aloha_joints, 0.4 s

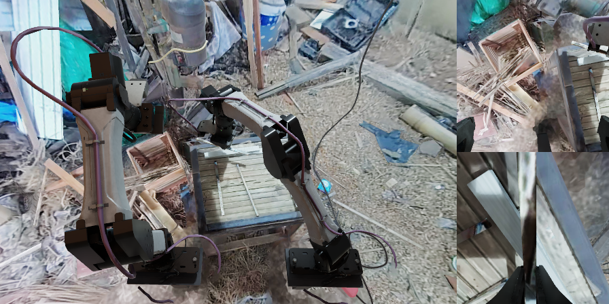R joints 38 142 126 -73 -1 -35, 383 66 61, 0 2 -100, 95 -30 0, 7. L joints 12 75 91 -79 6 11, 279 271 315, 46 -1 -89, -1 -100 0, 90. Camera -152 38 869, 53 1 -85, 1 -100 -1
[0.213, 1.310, 1.585, -1.374, 0.105, 0.190, 1.00, 0.655, 2.479, 2.197, -1.274, -0.014, -0.609, 0.08]

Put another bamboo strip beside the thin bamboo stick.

[0.213, 1.310, 1.585, -1.374, 0.105, 0.190, 1.00, 0.688, 2.414, 2.130, -1.282, -0.012, -0.279, 0.00]
